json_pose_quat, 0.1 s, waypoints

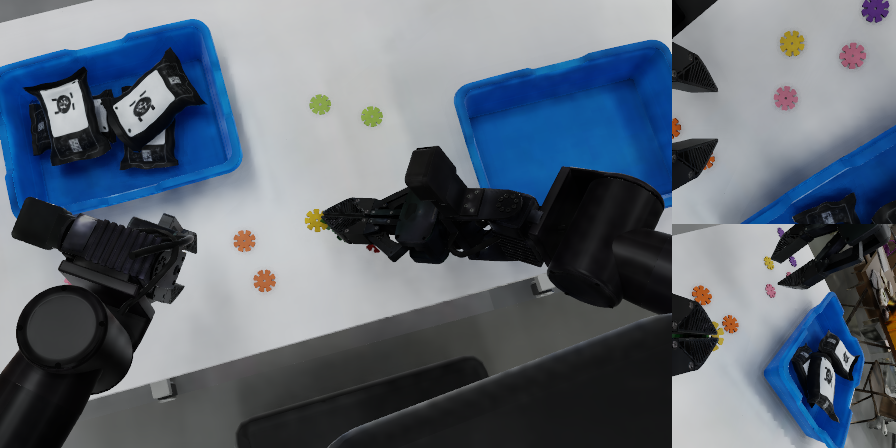R 351 -4 117, 37 75 -56, 81 -55 -20, 2. L 348 207 97, 9 -7 -99, 82 -56 11, 43. Camera 149 49 1008, 21 -6 -97, -26 -97 0
{"right": {"position": [0.351, -0.004, 0.117], "rotation": [0.295, -0.800, -0.372, -0.367], "gripper": 0.002}, "left": {"position": [0.348, 0.207, 0.097], "rotation": [0.051, 0.883, 0.465, 0.023], "gripper": 0.043}}

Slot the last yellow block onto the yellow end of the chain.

{"right": {"position": [0.354, -0.008, 0.115], "rotation": [0.362, -0.811, -0.330, -0.319], "gripper": 0.000}, "left": {"position": [0.337, 0.270, 0.075], "rotation": [0.044, 0.883, 0.467, 0.023], "gripper": 0.044}}
